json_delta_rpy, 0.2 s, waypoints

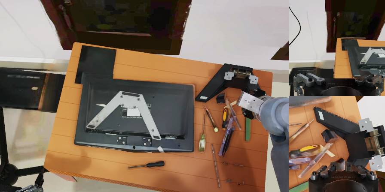R 445 -332 17, 42 -3 -91, 78 -50 38, 22. L 292 327 188, 78 -22 -59, -25 -97 4, 103. Camera 153 29 1135, 29 -3 -96, -12 -99 0

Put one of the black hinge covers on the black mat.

{"right": {"position": {"x": -5.0, "y": 8.7, "z": 0.0}, "rotation": {"roll": 0.6, "pitch": 0.0, "yaw": -8.0}, "grip": 0.20}}
